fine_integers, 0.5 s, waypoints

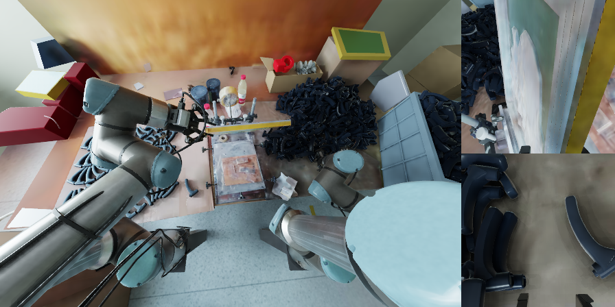R 373 -454 78, 31 -31 -90, -95 -15 -27, 41. L 421 100 340, 25 -67 -69, -82 23 -52, 36. Camera 106 29 741, 46 -1 -89, -1 -100 0
37251,-45445,7844,22588,-20222,6978,4130,42106,9970,34004,14580,-23424,11479,3618

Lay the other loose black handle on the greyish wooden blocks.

34555,-51440,5058,23838,-13354,7726,4152,42099,9970,33996,14574,-23423,11473,3570
